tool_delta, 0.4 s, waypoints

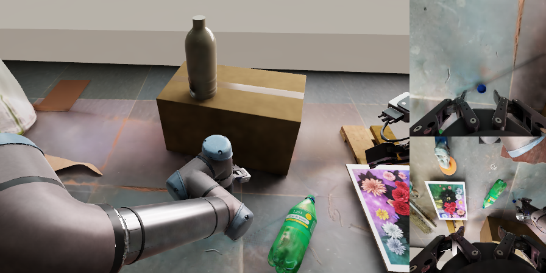R 369 440 366, 4 88 47, -100 1 6, 88. L 26 804 486, 6 100 1, -1 -1 100, 70. Camera 866, -3 69 72, 100 5 0

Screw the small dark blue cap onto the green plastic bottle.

L488518548494444479499
